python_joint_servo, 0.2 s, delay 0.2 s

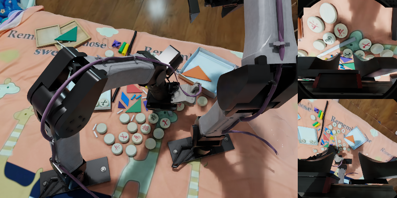R joints -11 86 111 -88 -4 -9, 276 -253 319, 45 -1 -89, -2 -100 1, 87. L joints -58 109 68 -38 16 56, 177 -110 28, -13 -32 -94, -91 42 -1, 46. Camera -123 4 716, 43 -11 -90, -24 -97 0
right.servo_j([-0.199, 1.509, 1.941, -1.535, -0.075, -0.166])
right.gripper.move(0.087)
left.servo_j([-1.007, 1.899, 1.191, -0.659, 0.287, 0.972])
left.gripper.move(0.046)

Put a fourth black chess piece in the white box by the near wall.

left.servo_j([-1.008, 1.926, 1.187, -0.651, 0.283, 0.970])
left.gripper.move(0.047)
